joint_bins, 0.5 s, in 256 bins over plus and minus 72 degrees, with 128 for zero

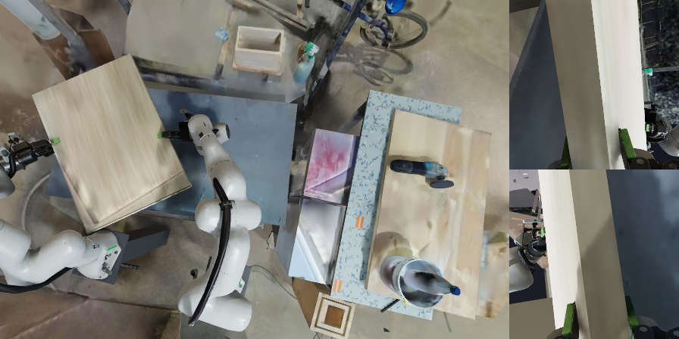R joints -4 63 34 -85 58 125 -49, 576 164 62, -23 93 -28, 19 -24 -95, 42. L joints 51 41 13 -114 -75 94 70, 423 642 63, 72 -62 -31, 20 -24 95, 42. Camera 368 -353 1287, 13 3 -99, 25 -97 0

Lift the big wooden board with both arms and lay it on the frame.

129 130 127 130 128 128 127 6 128 130 127 129 128 128 129 5
